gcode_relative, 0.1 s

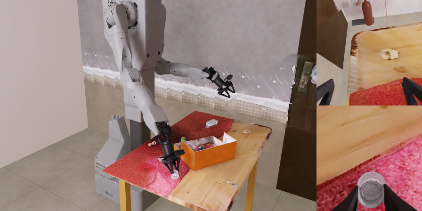R 663 -513 35, 46 -15 -88, -31 -95 0, 32. L 596 297 228, 78 10 -61, 2 -99 -14, 89. Base. Head 0 66. Camera 1400 -1641 884, -56 75 -34, 80 60 0

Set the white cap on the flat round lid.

T1 G91 G1 X1.9 Y-0.5 Z-0.1 A0.0 B-0.3 C0.0 S27.7
